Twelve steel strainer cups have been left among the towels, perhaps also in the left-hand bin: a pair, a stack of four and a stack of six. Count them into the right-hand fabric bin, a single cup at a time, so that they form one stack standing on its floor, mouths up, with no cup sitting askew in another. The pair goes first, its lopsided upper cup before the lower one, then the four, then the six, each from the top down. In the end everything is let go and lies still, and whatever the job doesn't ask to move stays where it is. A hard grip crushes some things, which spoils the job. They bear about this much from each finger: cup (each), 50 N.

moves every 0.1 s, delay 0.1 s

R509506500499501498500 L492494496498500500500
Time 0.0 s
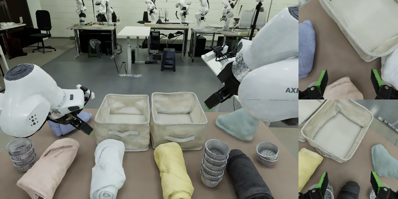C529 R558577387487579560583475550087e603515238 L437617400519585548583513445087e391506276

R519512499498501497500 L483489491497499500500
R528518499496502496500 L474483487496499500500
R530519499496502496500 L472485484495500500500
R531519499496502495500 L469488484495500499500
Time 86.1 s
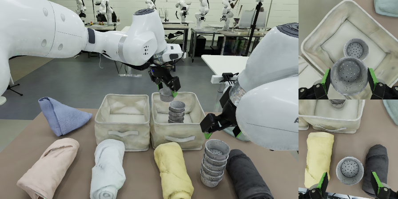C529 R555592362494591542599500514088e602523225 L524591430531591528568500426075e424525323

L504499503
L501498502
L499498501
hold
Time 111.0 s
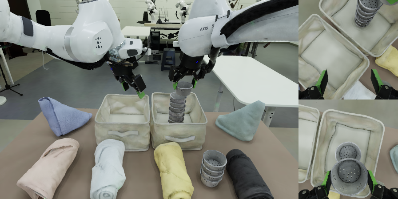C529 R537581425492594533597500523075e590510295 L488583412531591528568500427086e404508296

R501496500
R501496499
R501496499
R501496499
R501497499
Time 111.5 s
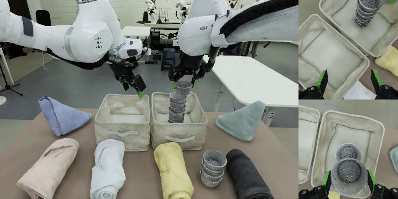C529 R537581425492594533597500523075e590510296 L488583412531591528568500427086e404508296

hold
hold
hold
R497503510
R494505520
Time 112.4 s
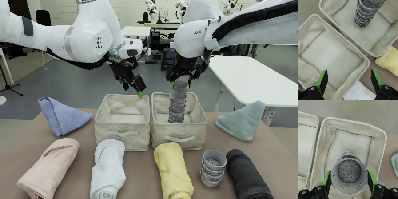C529 R534585433492594533597500523075e590513304 L488583412531591528568500427086e404508296

R500509501
R500508502
R499508502
R499510501
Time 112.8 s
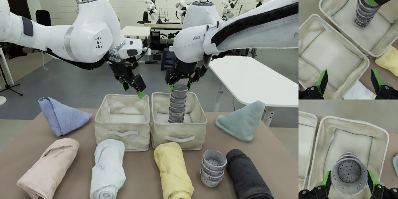C529 R534589433493594533597500523075e590513305 L488583412531591528568500427086e404508296

R499509501
R499507501
R500507502
R500506502
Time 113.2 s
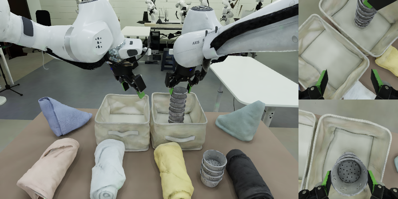C529 R534592433492594533597500523075e589513305 L488583412531591528568500427086e404508296

R500503501501500501514
R499503500500500500513
R499503500500500500513
R499501500500500500507
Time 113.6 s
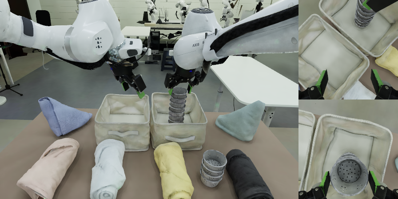C529 R534593433492594533597500523088e589514305 L488583412531591528568500427086e404508296

R500500501
hold
R500487501
R500473500
R503469488
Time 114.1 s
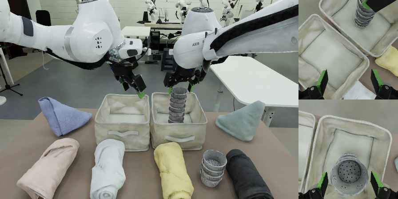C529 R535588434493594534597500522088e590513303 L488583412531591528568500427086e404508296

R505477477499501501500
R508493469
R511501466500501500500
R511506465
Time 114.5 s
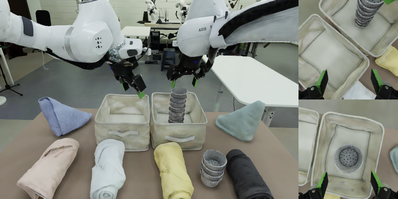C529 R538582423493594533598500521088e591510293 L488583412531591528568500427086e404508296

R510507465500501500500
R510509466500502501500
R510510467
R510510467
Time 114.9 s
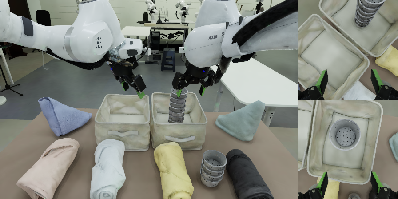C529 R542585409494594533598500519088e592507279 L488583412531591528568500427086e404508296

R509511466500501500500
R509512467
R509513467500501501500
R509513468501501501500
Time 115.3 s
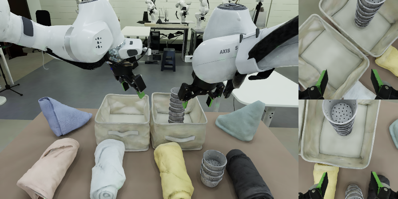C529 R546590395494594533599500517088e593507265 L488583412531591528568500427086e404508296

R510513467501501500500
R509514467500501500500
R509514468500502501500
R509515469
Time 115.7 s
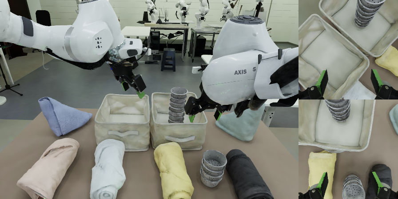C529 R550595382495594534599500515088e595510252 L488583412531591528568500427086e404508296

R509516468
R508517469
R507515474
R505511483
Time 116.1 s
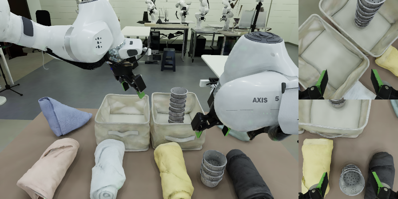C529 R553602370495594534599500515088e598513242 L488583412531591528568500427086e404508296

R504509487
R503510489
R503511489
R502508491
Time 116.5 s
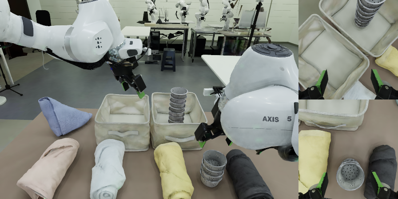C529 R555606365495594534599500515088e600515237 L488583412531591528568500427086e404508296

R502506492
R501505494
R501506495
R500506497
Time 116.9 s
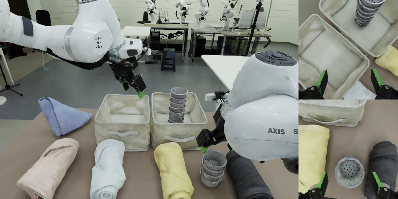C529 R555608363495594534599500515088e601516235 L488583412531591528568500427086e404508296

R500507497
R500505497
R500503498
hold
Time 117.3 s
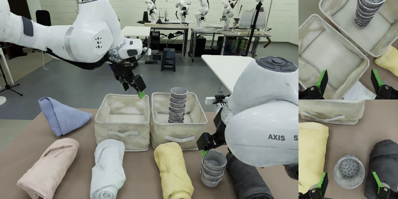C529 R556610362495594534599500515088e601516235 L488583412531591528568500427086e404508296

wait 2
R500506499
R500511499
R499513500
R498508501
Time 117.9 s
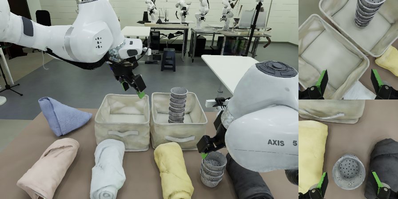C529 R556614362495594534599500515088e601516235 L488583412531591528568500427086e404508296

R499505501
R500506501
R500508501
R499509501
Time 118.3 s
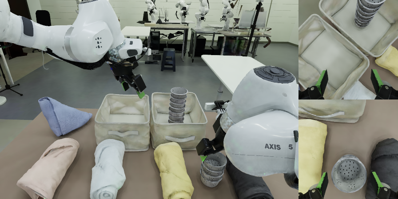C529 R556616362495594534599500515088e600515237 L488583412531591528568500427086e404508296

R499507501
R499505500500501500460
R500503501500501500460
R500501501500500500460
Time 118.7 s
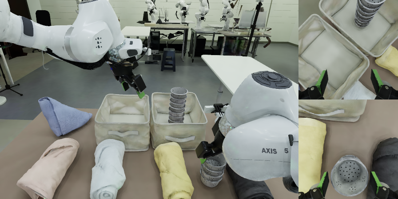C529 R555618362495594534599500514080e600515238 L488583412531591528568500427086e404508296

R500501501500500500460
R500501501499500500460
R500501501499500500460
R500501501499500500460
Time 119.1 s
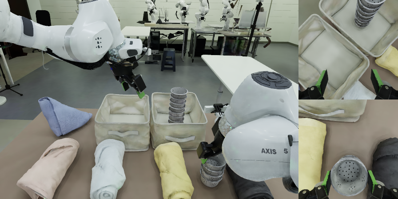C529 R555618362495594534599501514075e600515238 L488583412531591528568500427086e404508296

hold
hold
hold
R501489499
R501477499
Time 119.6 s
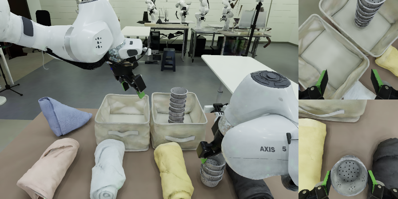C529 R555618362495594533599501514075e599515238 L488583412531591528568500427086e404508296

R497460511
R494455521501499499490
R490459537500498499490
R488464545
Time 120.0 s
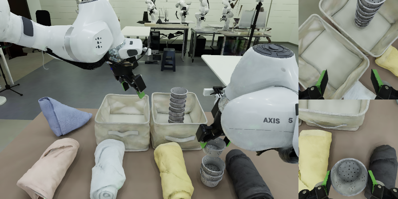C529 R553601370494594534599500516075e599514241 L488583412531591528568500427086e404508296

R489471542499498500490
R492476533
R492479526
R492479528501499499490
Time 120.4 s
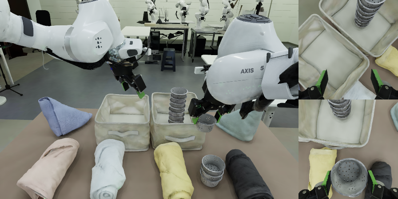C529 R549591385493594533598501518075e595509255 L488583412531591528568500427086e404508296

R491480531
R492480531
R491480530500499500490
R491480530
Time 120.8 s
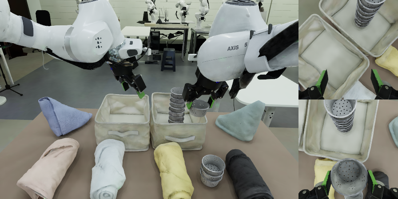C529 R545584397493594533598501519075e593507267 L488583412531591528568500427086e404508296

R492482531500499499490
R492482531
R491483531500499499490
R492485528
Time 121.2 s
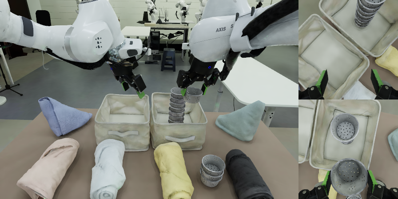C529 R541578410492594533598501521075e592507278 L488583412531591528568500427086e404508296

R495489520
R496492516
R496492513501500499490
R496493514
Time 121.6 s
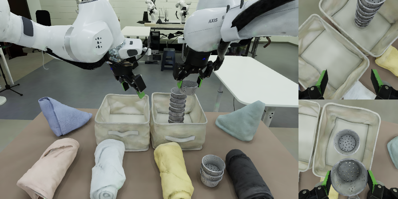C529 R539576417492594533598501522075e591508286 L488583412531591528568500427086e404508296

R497494512
R498494510
R498495507
R499496506501500500490
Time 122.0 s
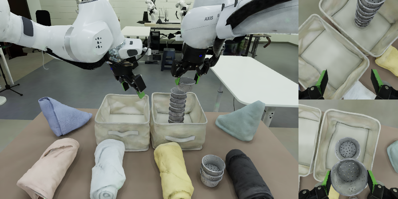C529 R538575422492594533598500522075e591509291 L488583412531591528568500427086e404508296

R499496506
R498496507
R498496508
R499497505
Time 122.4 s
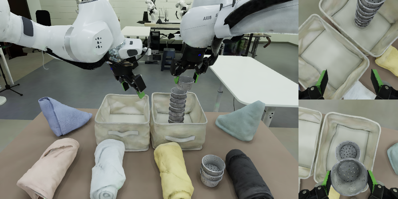C529 R537575424492594533597501523075e591509293 L488583412531591528568500427086e404508296

R500496501
R500496499
R501496499
R501496499
R501496499
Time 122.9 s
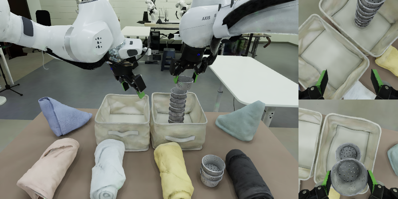C529 R537575425492594533597501523075e591510294 L488583412531591528568500427086e404508296

R500497499
hold
hold
hold
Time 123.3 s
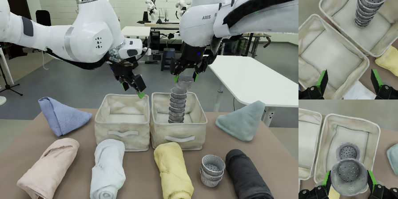C529 R537574425492594534598500522075e590510296 L488583412531591528568500427086e404508296

hold
R497503510
R495506520
R493511524
R495512520
R497512509
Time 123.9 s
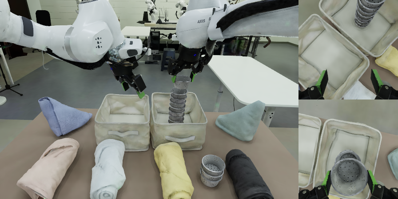C529 R535578432492594533598500522075e590512301 L488583412531591528568500427086e404508296

R498513503
R499510501
R500509501
R500507501
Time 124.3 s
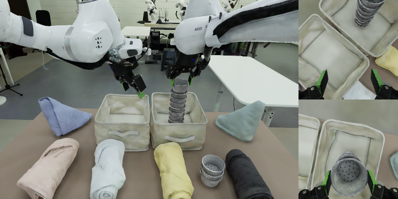C529 R535582433492594533598500522075e590513303 L488583412531591528568500427086e404508296

R500509501
R500508501
R500508501
R500508501
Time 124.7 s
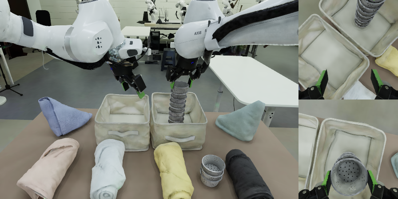C529 R535585433492594533598500522075e590513304 L488583412531591528568500427086e404508296

R499506501
R500503501500499500514
R500502501500499500513
R500502501500500500513
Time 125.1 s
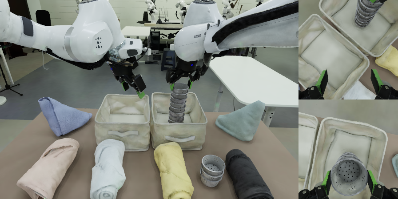C529 R535586433492594533597500523078e589513304 L488583412531591528568500427086e404508296

R500502501500500500507
hold
hold
R500487500
R500473500
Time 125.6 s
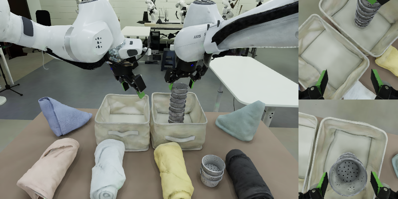C529 R535586433492594534597500523087e590513303 L488583412531591528568500427086e404508296

R504471487499501500500
R506481475
R509497467498501500500
R510505466
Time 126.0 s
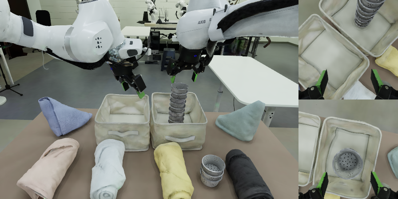C529 R537577426493594533598500521087e590510296 L488583412531591528568500427086e404508296

R511511466498501500500
R510512467
R510512467499501500500
R510513467
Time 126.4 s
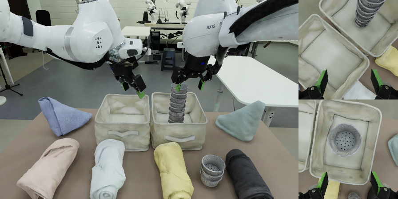C529 R541581412494595531598500520087e592508284 L488583412531591528568500427086e404508296

R510514467499501500500
R509514467499502500500
R509515468
R508516468499501501500
